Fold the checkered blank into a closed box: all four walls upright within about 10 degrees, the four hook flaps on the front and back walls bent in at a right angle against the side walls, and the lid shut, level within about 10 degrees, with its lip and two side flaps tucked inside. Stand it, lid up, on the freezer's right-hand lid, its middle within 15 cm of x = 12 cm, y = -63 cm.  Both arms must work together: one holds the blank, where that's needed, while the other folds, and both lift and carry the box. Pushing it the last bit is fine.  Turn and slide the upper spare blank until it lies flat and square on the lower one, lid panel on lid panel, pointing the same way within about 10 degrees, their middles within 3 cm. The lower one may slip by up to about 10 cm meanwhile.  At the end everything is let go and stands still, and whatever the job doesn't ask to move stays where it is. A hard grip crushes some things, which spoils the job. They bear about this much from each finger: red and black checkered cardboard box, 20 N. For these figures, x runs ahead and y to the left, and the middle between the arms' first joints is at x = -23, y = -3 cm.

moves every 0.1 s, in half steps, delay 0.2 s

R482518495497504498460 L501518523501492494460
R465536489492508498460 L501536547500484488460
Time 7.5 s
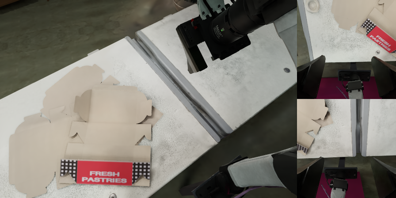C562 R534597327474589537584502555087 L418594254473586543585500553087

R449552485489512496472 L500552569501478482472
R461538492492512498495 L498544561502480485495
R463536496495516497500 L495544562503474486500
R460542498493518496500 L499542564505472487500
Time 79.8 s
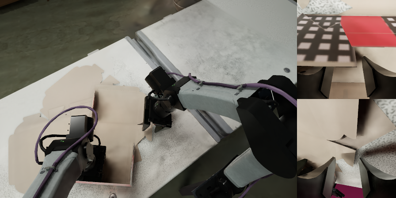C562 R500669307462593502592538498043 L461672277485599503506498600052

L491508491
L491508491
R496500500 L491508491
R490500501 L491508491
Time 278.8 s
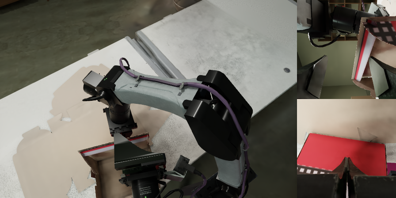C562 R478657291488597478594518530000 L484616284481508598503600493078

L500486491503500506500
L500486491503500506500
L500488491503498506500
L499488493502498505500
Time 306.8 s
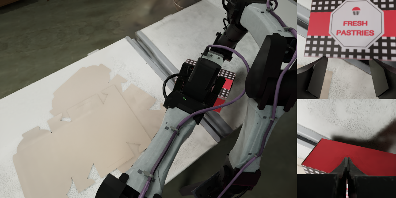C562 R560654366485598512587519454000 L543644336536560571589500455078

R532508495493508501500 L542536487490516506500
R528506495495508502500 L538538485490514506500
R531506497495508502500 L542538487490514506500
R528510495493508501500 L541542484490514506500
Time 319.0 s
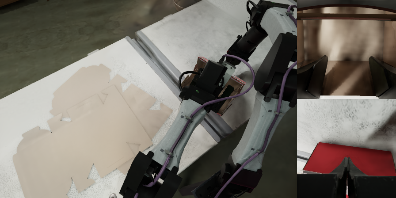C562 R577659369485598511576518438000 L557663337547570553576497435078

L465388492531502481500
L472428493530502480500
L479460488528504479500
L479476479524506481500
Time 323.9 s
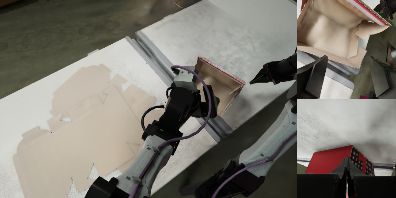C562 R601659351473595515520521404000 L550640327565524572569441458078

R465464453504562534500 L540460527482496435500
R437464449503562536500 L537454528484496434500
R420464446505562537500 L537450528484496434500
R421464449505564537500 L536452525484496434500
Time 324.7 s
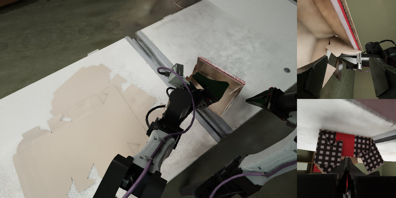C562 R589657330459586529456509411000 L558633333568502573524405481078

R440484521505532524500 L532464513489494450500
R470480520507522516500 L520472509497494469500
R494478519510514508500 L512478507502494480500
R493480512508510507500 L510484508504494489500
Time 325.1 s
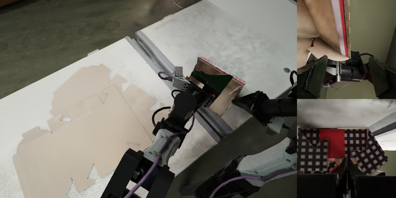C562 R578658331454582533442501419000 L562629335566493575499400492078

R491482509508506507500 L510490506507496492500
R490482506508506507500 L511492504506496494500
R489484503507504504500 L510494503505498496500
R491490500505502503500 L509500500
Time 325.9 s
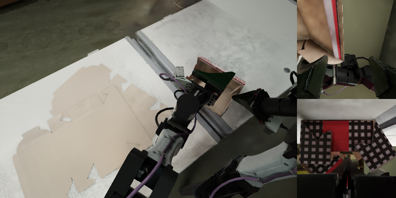C562 R578655333454579540437502422000 L564626336563487576492401490078

hold
R497512501 L507504508
R496522503 L512504516
R494522503 L516504520
R495518504 L517508519
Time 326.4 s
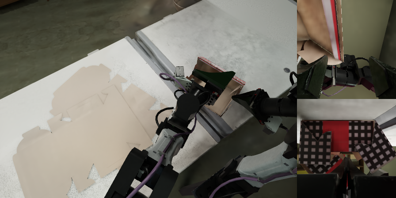C562 R577656333454579540437503422000 L564626337563486576491401489078

R498516503 L516514516495500504500
R499514502 L512520511493500505500
R497514501 L512524511492500507500
R497516501 L511526513492500507500
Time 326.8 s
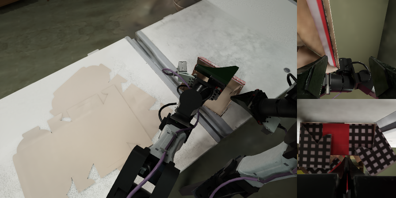C562 R577657333455579541437504422000 L566623340563482576489402486078

R496516500495500504500 L514524517492500507500
R497518498495498504500 L513524514492500507500
R497516498495498504500 L510524510490500506500
R496512500 L506524506490500506500
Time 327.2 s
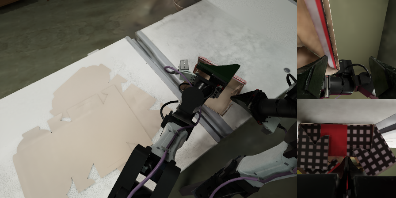C562 R577658334455579541437504423000 L567623342563482576489402486078

R496510500 L505522503492500507500
R496508500 L503522502492500507500
R497508501 L503522502493500505500
R498508499 L503520502493500505500
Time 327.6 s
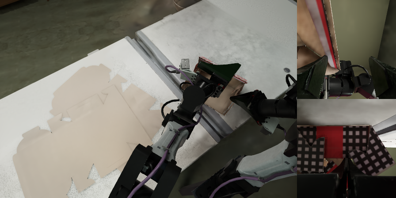C562 R577658333454579540437503422000 L568624342563483576490401487078

R498506499 L503516502493500505500
R501506498 L502512501
R502506497 L502506501
R504506497
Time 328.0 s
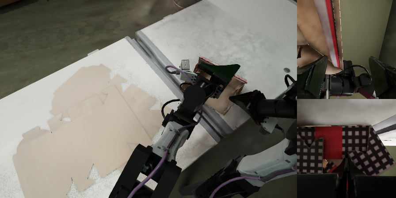C562 R576659334453578541437502422000 L568626343563487576491401490078

R504506497 L500496500
R504506497 L500494500
R504506497 L500494500
R504504497 L500494500
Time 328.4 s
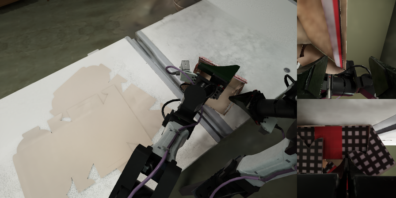C562 R576659334452578541437502422000 L569627343563488576492401491078

R504504497 L500496500
R504504497
R504504497
R504504497
R504504497
R504504497
R504504497 L502496501503498499500
R504504497 L503494504
R504504497 L504494505
R504504497 L505498507503498499500
R504504497 L503502506
R504504497 L502504505
R504504497 L501502503
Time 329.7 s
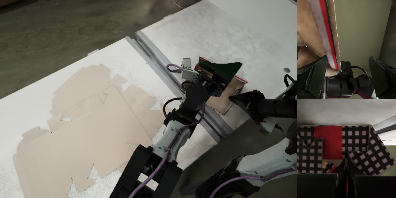C562 R576659334452578541438502422000 L569624343563486577491401489078

R504504497 L501498503
R504504497 L499492502
R504504497 L497484501
R504504497 L497476498
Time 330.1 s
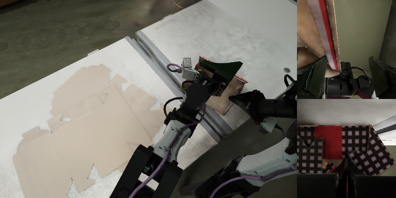C562 R576659334452578541438502422000 L570624344563486577491401489078

R504504497 L497468496
R504502497 L496464495
R504504497 L496462495
R504504497 L496458495
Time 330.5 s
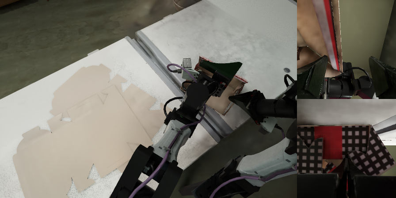C562 R576659334452578541438502422000 L570625344563488577492401491078

R504504497 L496458495
R504502497 L496456495
R504502497 L496456495
R504504497 L496456495505500498500
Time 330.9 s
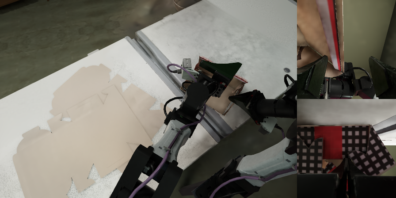C562 R576659334452578540438502422000 L570626344563489577493401492078

R504504497 L496458495506500497500
R502504497 L497472496
R502504497 L497482498
R504502497 L497488498
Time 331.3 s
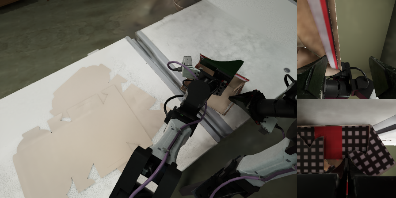C562 R576659334452578540438502422000 L570622344563489577493401491078

R504502497 L497490498
R504502497 L498492499
R501504498 L498496499
hold
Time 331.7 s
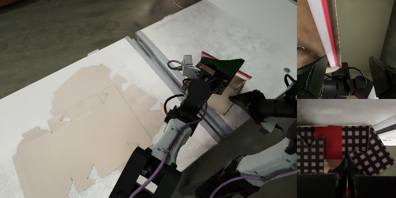C562 R576659334452578540438502422000 L569621344563488577492401490078

R501502498
R502504497
R502504497
R502502497 L498506499
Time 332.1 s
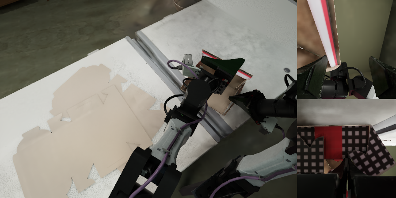C562 R576659334452578540438502422000 L569620344563486577492401489078

R501502498 L500508500
R501504498 L500508500
R501504498 L499508502
R502502497 L499508502
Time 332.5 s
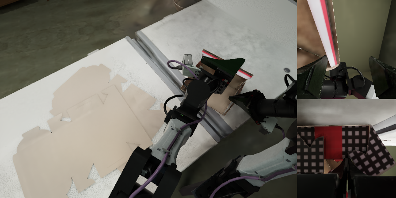C562 R576659334452578540438502422000 L569619343562485577491401488078

R502504497 L499502502
R502504497 L500498500
R501504498 L500492500
L500488500
R502504497 L500488500
R502502497 L500492500
R501504498
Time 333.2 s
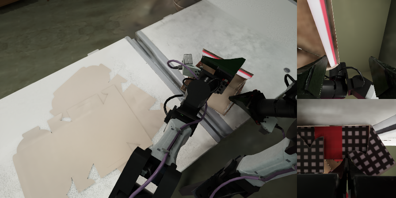C562 R576659334452578540438502422000 L569619343562485577491401488078

R501502498
R502504497 L501504503
R501502498 L501504503
R502502497 L501504503
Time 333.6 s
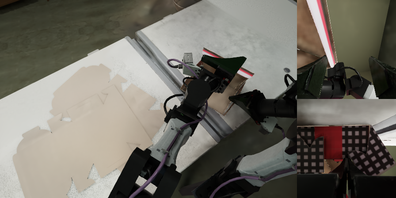C562 R576659334452578540438502422000 L569617343562484577490401487078

R502504497 L501504503
R501502498 L501504503
R501502498
R502502497
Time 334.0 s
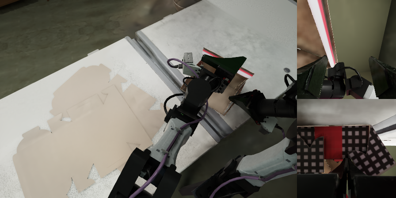C562 R576659334452578540438502422000 L569618343562486577491401489078

R502504497
R502504497
R501504498
L500496500
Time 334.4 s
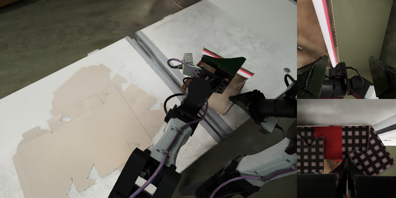C562 R576659334452578540438502422000 L569618343563487577492401490078

R502502497 L500496500
R502504497
R501504498
R501504498 L500496500
R502502497
R502504497
R502504497
R501502498
R501496498499498497500 L499504497500496500500
R504488497499494497500 L497508494500492500500
R524476486499494497500 L479510477499492502500
R541466475 L464510454498494503500
R577462490507478488500 L466500463517494530500
R601460508513458477500 L474482485542494556500
R592470545525430468500 L482476504561494580500
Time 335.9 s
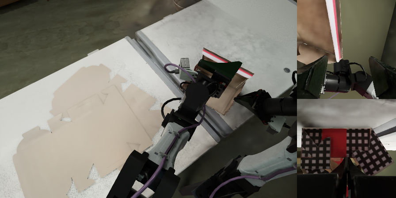C562 R583658332456582536440503420000 L566621340561491579495400492078

R570480560533414466500 L483494509564492595500
R548490566535402469500 L481506514563492604500
R540492573537396470500 L479510518563492609500
R521492578537394470500 L479510518562494610500
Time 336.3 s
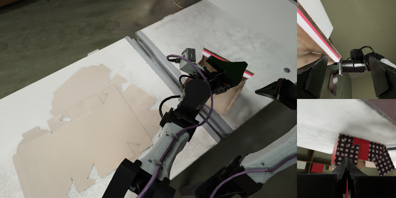C562 R602656341464588532469521407000 L565614339562489578526410466078

R502492579537394470500 L477512517564494611500
R467494580536392472500 L478512515563494613500
R442498584533390473500 L479514513563494613500
R421506584528404479500 L497518530548494591500
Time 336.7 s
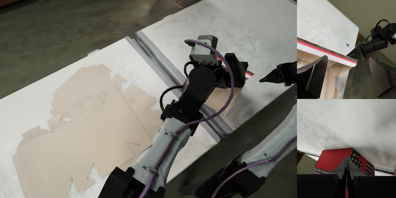C562 R609658355468591528525536410000 L563612342562494578564447445078

R412510584525418484500 L516522545534496570500
R401520580517448494500 L539532561518498546500
R393526577511472501500 L557582575499498534500
R423516556510490506500 L543636558482496531500
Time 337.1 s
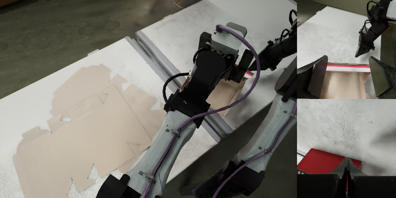C562 R598661370470593523569538438000 L562602347562493578578491437078

R459502544512500507500 L526660535473496528500
R489488533514504508500 L511646513474498527500
R503486523511508509500 L508606507483498518500
R500486521510506510500 L508588507488498514500
